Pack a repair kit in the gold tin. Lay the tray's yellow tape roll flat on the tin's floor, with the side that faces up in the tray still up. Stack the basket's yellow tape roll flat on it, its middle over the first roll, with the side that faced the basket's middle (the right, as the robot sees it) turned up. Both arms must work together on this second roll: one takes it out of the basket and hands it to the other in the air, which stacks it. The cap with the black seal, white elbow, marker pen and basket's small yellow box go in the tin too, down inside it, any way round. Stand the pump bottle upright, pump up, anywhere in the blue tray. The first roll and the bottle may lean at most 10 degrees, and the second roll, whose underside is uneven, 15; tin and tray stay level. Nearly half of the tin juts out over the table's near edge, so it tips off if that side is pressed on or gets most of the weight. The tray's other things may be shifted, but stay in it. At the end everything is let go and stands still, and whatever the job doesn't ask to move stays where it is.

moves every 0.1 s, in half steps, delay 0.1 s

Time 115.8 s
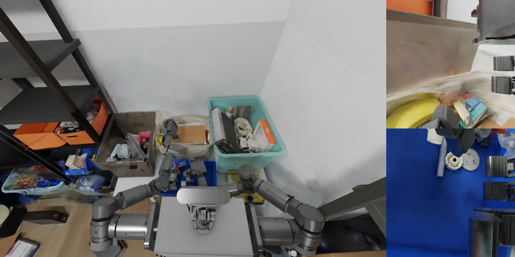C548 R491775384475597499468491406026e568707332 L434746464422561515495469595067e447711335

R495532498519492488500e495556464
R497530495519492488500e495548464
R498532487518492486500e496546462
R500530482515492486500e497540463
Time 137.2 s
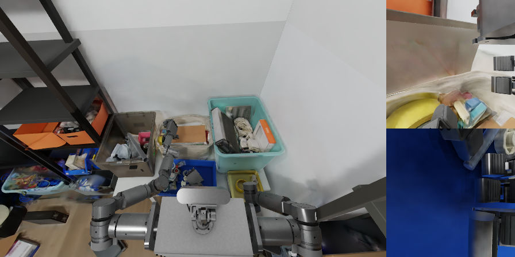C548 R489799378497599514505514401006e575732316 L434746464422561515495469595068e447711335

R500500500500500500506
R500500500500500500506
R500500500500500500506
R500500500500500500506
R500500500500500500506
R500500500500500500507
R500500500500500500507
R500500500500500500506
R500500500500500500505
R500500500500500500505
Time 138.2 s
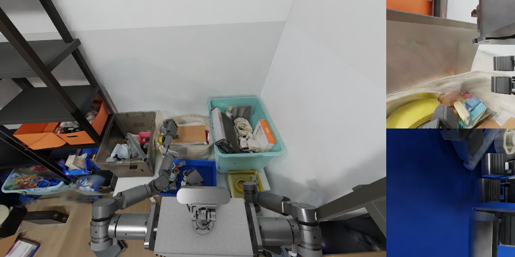C548 R489799378497599514505514401007e575732316 L434746464422561515495469595068e447711335

R500500500500500500506
R500500500500500500507
R500500500500500500507
R500500500500500500505
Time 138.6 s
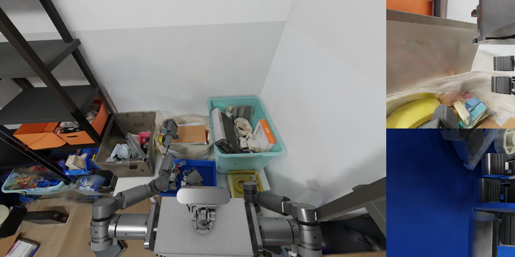C548 R489799378497599514505514401006e575732316 L434746464422561515495469595068e447711335

R500500500500500500505
R500500500500500500506
R506490499500500500506
R513478500500500500506
R519466502500500500506
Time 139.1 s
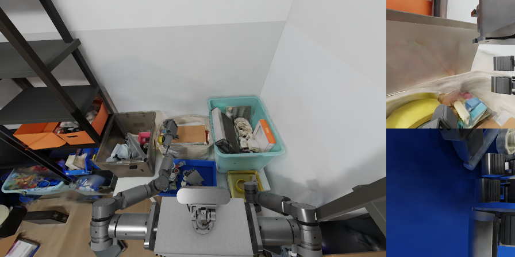C548 R490798377498599514506514401007e578733317 L434746464422561515495469595068e447711335

R524458503500500500506
R530440503498500501507
R535424502498502501507
R530428503499502503506
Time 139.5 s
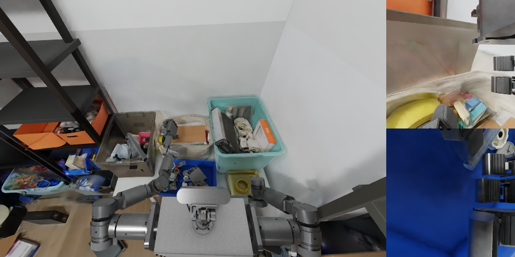C548 R495787377498599514506514401006e588731324 L434746464422561515495469595068e447711335

R523438502501500502505
R513468503500500500505
R504492503500500500506
R500500500500500500507
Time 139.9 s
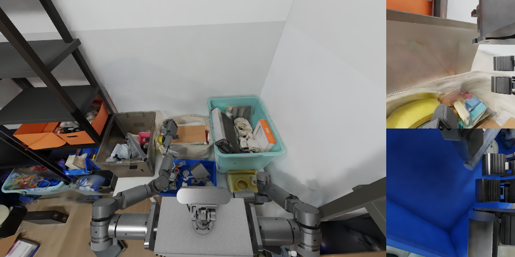C548 R499777378497599514506514401006e594727329 L434746464422561515495469595068e447711335

R500500500500500500507
R500498500500500500506
R500498500500500500505
R500500500500500500506
R500500500500500500507
R500500500500500500507
R500500500500500500507
R496496497499500503506e499496503
R487484493496496506505e499486512
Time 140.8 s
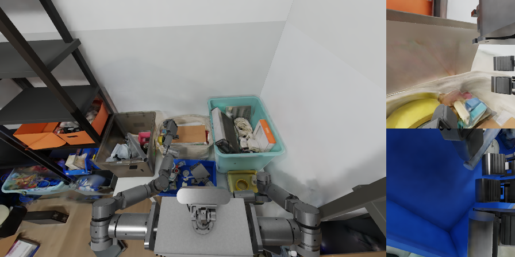C548 R499777378497599514505514401006e594727329 L434746464422561515495469595068e447711335

R474470484494490510505e500472522
R464458473491486513506e497458533
R460454462487484513507e496442540
R463452449484480513507e495428543
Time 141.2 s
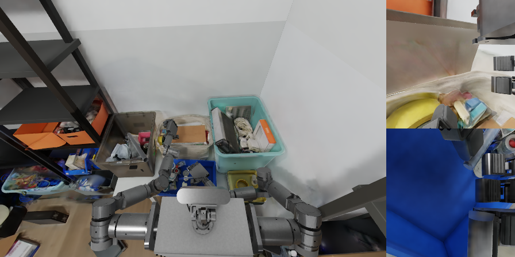C548 R494772374490599509511510401006e595722333 L434746464422561515495469595068e447711335

R475454437480478510506e496414545
R491464428478478505505e495402543
R511476425476480497506e492392538
R538490425475484490506e492384529
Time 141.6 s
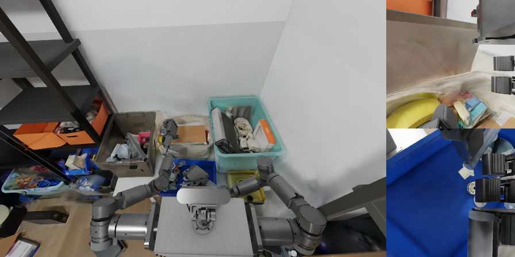C548 R489763359483598488527494404006e594701343 L434746464422561515495469595068e447711335

R567502433474490484505e491378518
R594512446477498476506e490374507
R618516463478506471507e489374496
R638514480482514469507e490378485
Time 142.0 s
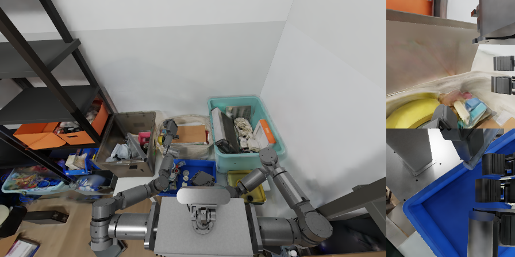C548 R505764345496595469530471409006e592676346 L434746464422561515495469595068e447711335

R649506498486522469506e492384475
R656498511491528469506e490392467
R655488518496532471506e489404461
R645480521500532473505e491416460
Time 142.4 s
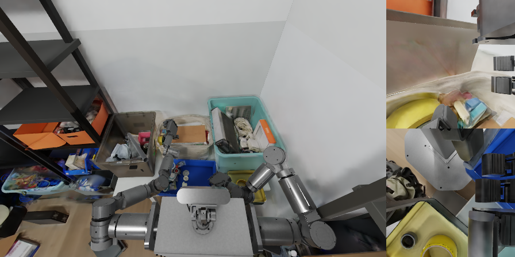C548 R532765344509591459509458410006e590654342 L434746464422561515495469595068e447711335

R629476520503530479506e494430461
R606474518503528483507e494446465
R577476515504520487505e495460473
R544486507504512494500e496478484
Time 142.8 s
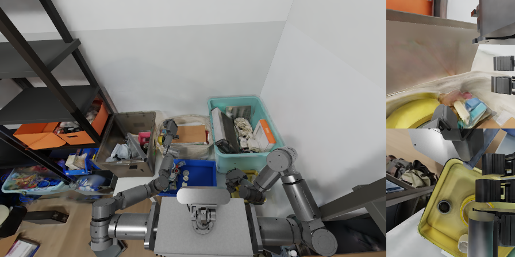C548 R562760348515589457480460411006e589639334 L434746464422561515495469595068e447711335

R515496503502504499506e499494494
R503500501500500500507
R500500500500500500507
R500500500500500500506
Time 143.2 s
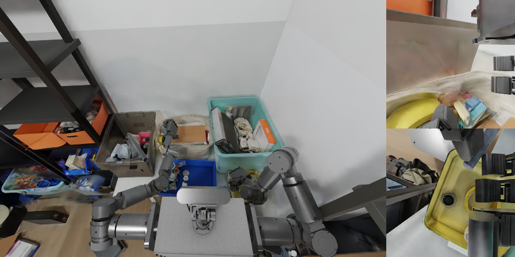C548 R565759348515589457476461411006e588637332 L434746464422561515495469595068e447711335

R500500500500500500505
R500500500500500500505
R509504500499502498500e500506504
R534520501501506493500e500524518
R563536500504510487500e500552536
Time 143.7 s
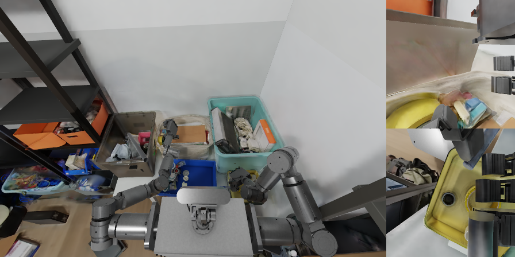C548 R567760349515589457475461411006e588639333 L434746464422561515495469595068e447711335

R585548495507512483500e500574545
R597552489507512478500e499590547
R600548481508510476500e499596543
R596540476509506478500e499598534
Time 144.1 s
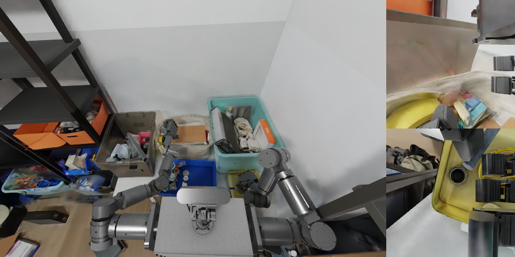C548 R586770348524588460462471412006e589653342 L434746464422561515495469595068e447711335

R579532475508502480500e499590525
R558522477505500484500e499570516
R533512486502500490500e499540507
R512504496e501512502
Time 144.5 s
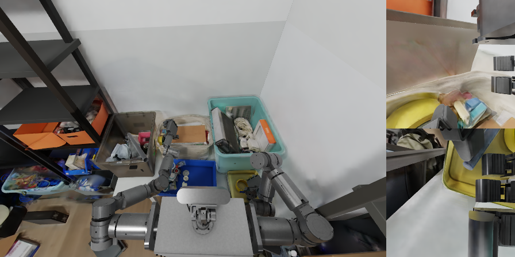C548 R600775343535586464457480412006e588670347 L434746464422561515495469595068e447711335

hold
hold
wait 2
R500512500
R500524500
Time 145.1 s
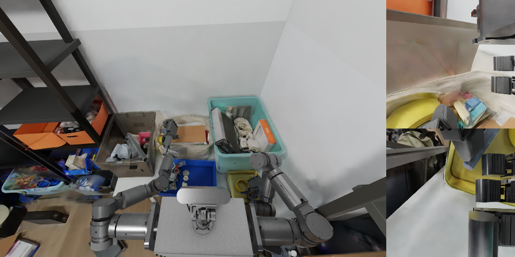C548 R601776343536586464457481412006e588671347 L434746464422561515495469595068e447711335

R499528498501498502500
R500518500
R501518502
R502524504
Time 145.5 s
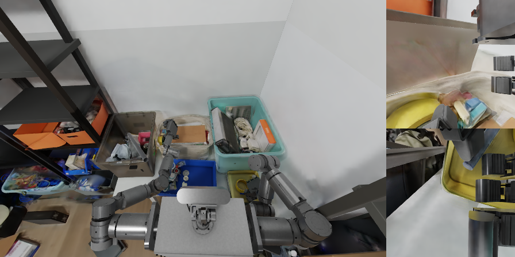C548 R601781343536586465458481411006e589677347 L434746464422561515495469595068e447711335

R501528502
R501516502
R502514499
R500518500
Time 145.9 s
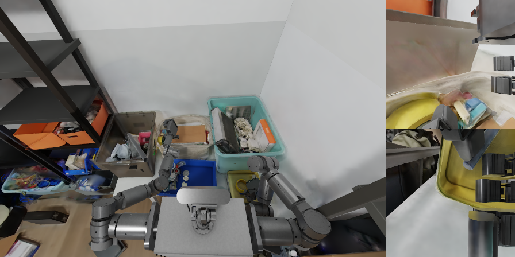C548 R601785344535587465458481411006e589681348 L434746464422561515495469595068e447711335

R500512500500500500524
R500502500500500500524
R500500500500500500510
hold
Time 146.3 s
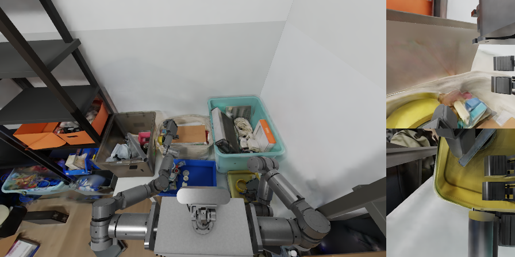C548 R601787344535587465458481411024e589683348 L434746464422561515495469595068e447711335

hold
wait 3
R500476500500500500508
R500452500500500500508
R499448503500500500527
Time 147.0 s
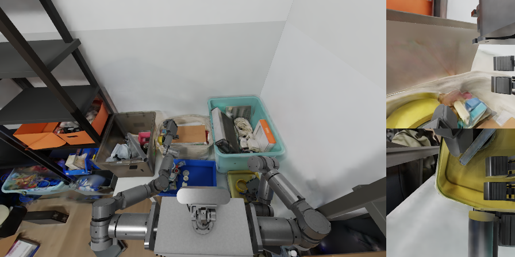C548 R602784344536586465458481411030e589680348 L434746464422561515495469595068e447711335

R497456504500500500524
R498462505500500500533
R499464503500500500524
R499464503502500499534
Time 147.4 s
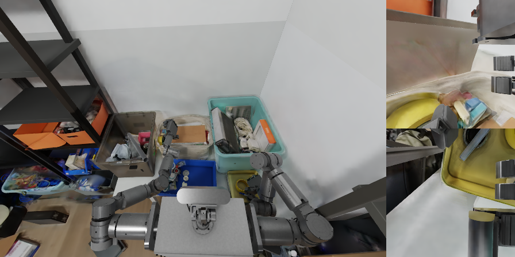C548 R601774344536586465458481411071e589669347 L434746464422561515495469595068e447711335

R499464503502500499525
R497466504500500500534
R497466504500500500524
R499480503500500500511
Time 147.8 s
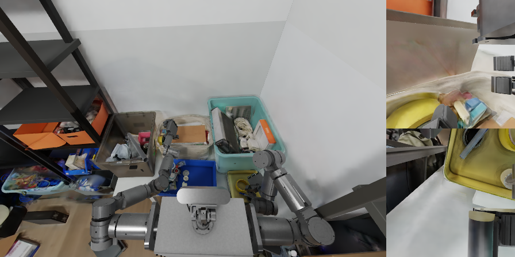C548 R601768345536587465458481411111e588661345 L434746464422561515495469595068e447711335

R500494500
hold
hold
hold
L502512499499500503520
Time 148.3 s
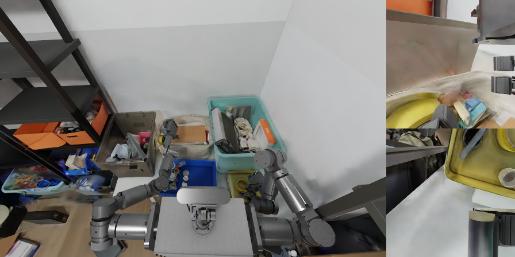C548 R601765345536587465459481411120e588657344 L434746464422561515495469595068e447711336

L503522496499500503520
L503516496499500498510
L501514497499500498523
L501520497500500500522
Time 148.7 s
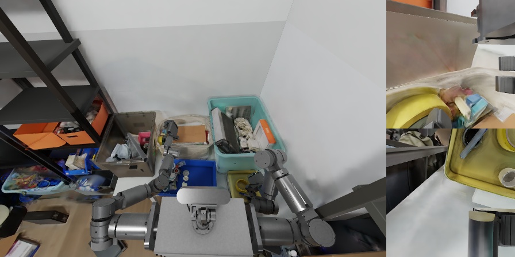C548 R601765345536587465458481411120e588657344 L435749464422560516495469595090e447710336

L502518499500500500510
L497514499499500498517
L492514497500500500517
L490514498501500502508
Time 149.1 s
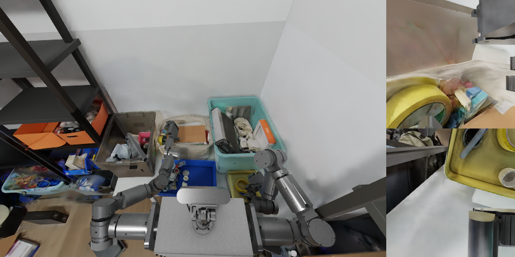C548 R601765345536587465458481411120e588657344 L435752464422561516495470595116e446710336

L493514499
L496508500
L493506499500500500496
L488506499
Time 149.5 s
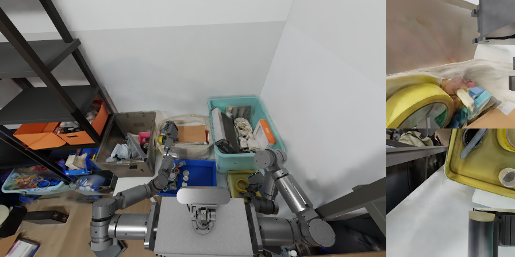C548 R601765345536587465458481411120e588657344 L434754463422561516496469595120e445712337

L488504499
L491504500
L492504502
L492502502
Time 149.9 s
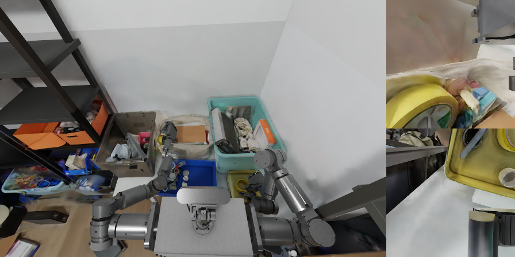C548 R601765345536587465458481411121e588657344 L432755463422560516496469595119e444713336

L493502499
L496502500
L496502500500500500493
L496500500500500500493
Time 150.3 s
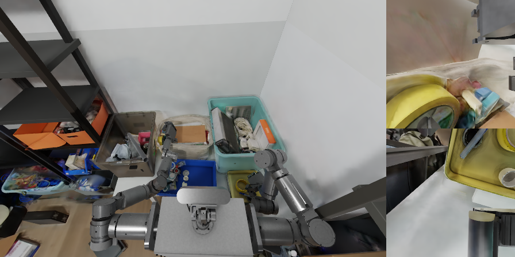C548 R601765345536587465458481411121e588657344 L431756463422561516496469595115e443714336

L496500500
L496502500
L496502500e492512497
L496502500
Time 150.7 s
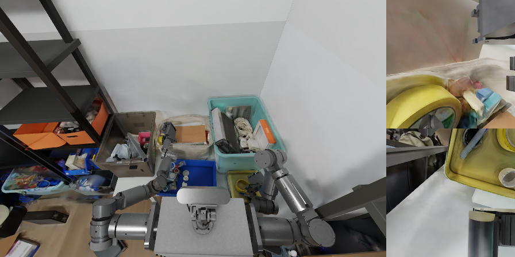C548 R601765345536587465458481411121e588657344 L430756463422560516496469595110e443715336

L496502500
L496500500
L496500500
L494502501
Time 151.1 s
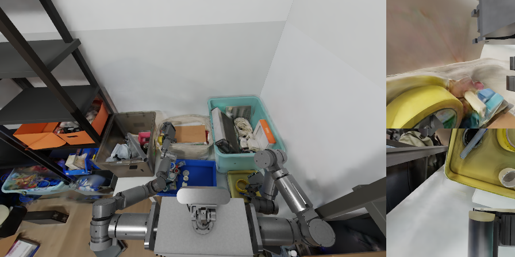C548 R601765345536587465458481411121e588657344 L429756463422560516496469595111e442717336

L494502501
L496502500
hold
hold
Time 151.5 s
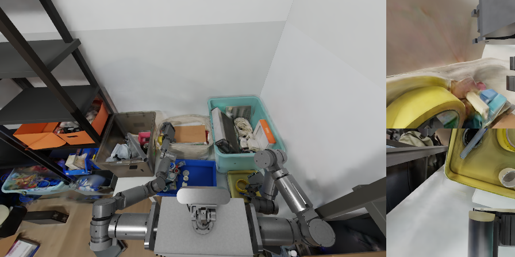C548 R601765345536587465458481411121e588657344 L428757464422560516496469595111e441717336

hold
hold
L497496499499500498485
L495492498499500498485
L492490497501500502491
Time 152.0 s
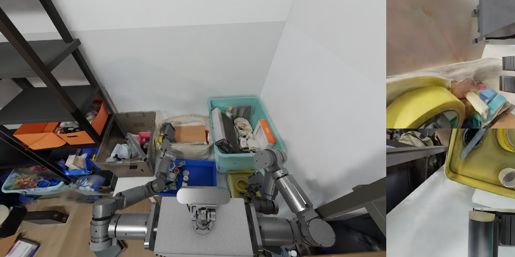C548 R601765345536587465458481411121e588657344 L428756463423562516495470595092e441718335

L495490498501500502486
L496490497501500502485
L500488500500500500490
L504494500500500500495
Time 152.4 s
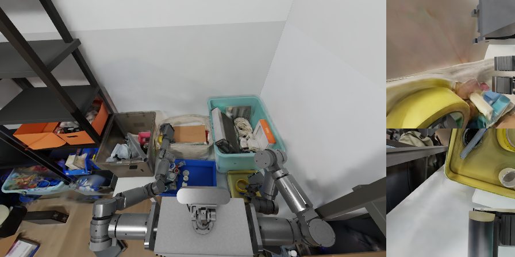C548 R601765345536587465458481411121e588657344 L427756462423562514494471596070e440721334

L505492502
L505496502
L505494502
L507494501
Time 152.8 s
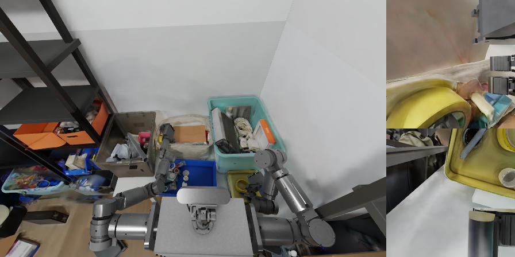C548 R601765345536587465458481411121e588657344 L427756462423562514494471596066e440720334

L507496501
L505496502
L504496500500500500493
L504496500501500502492
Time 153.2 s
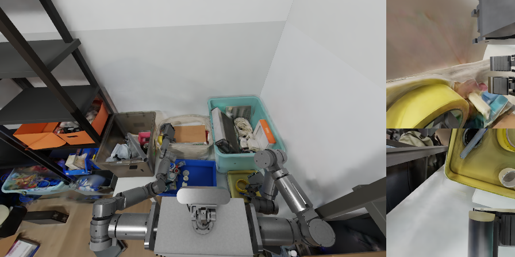C548 R601765345536587465458481411121e588657344 L428756462423562514494471596062e441719334

L505496502
L507496501
L504498500
L505498497500500500487
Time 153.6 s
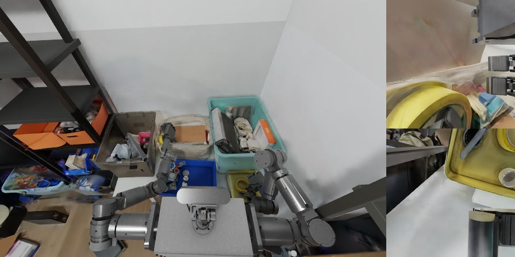C548 R601765345536587465458481411121e588657344 L429754463422560515495470595056e442718334

L505494497499500498487
L504496498500500500505
hold
hold
